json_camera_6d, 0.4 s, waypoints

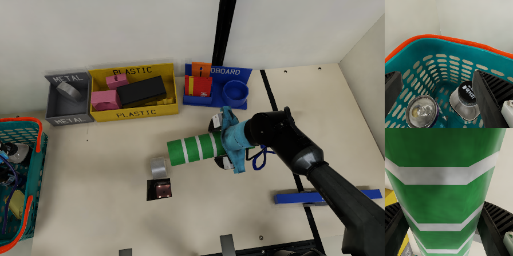R 68 46 648, -34 20 92, 19 97 -14, 68. L -599 69 628, -53 -42 73, 82 -46 33, 77. Camera 706, 2 -42 -91
{"right": {"position": [0.068, 0.046, 0.648], "rotation": [0.923, -0.126, 0.364, 0.188, 0.972, -0.141], "gripper": 0.068}, "left": {"position": [-0.599, 0.069, 0.628], "rotation": [-0.200, -0.781, -0.592, 0.823, -0.462, 0.332], "gripper": 0.077}}

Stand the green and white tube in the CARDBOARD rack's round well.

{"right": {"position": [0.109, -0.047, 0.645], "rotation": [0.836, -0.533, 0.130, 0.487, 0.831, 0.268], "gripper": 0.028}, "left": {"position": [-0.501, -0.016, 0.621], "rotation": [0.100, -0.891, -0.442, 0.934, -0.069, 0.351], "gripper": 0.078}}
